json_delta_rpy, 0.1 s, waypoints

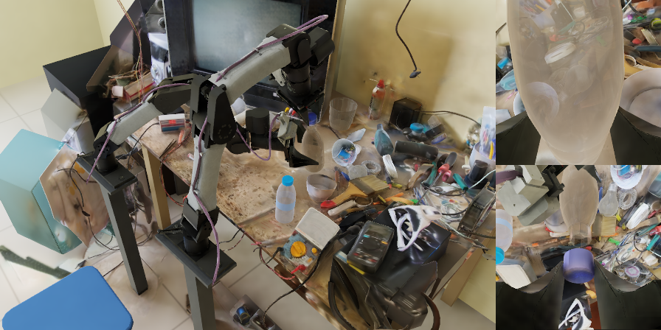R 377 -277 282, 36 13 -92, 92 -17 34, 31. L 449 -264 114, 48 -87 6, -80 -46 -39, 64. Camera -392 -822 894, 54 55 -64, 71 -70 0

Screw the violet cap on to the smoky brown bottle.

{"right": {"position": {"x": 4.9, "y": 0.6, "z": -11.2}, "rotation": {"roll": -2.3, "pitch": -0.3, "yaw": 4.0}, "grip": 0.00}, "left": {"position": {"x": 0.1, "y": 0.2, "z": 0.0}, "rotation": {"roll": 0.0, "pitch": 0.1, "yaw": 0.1}, "grip": 0.26}}
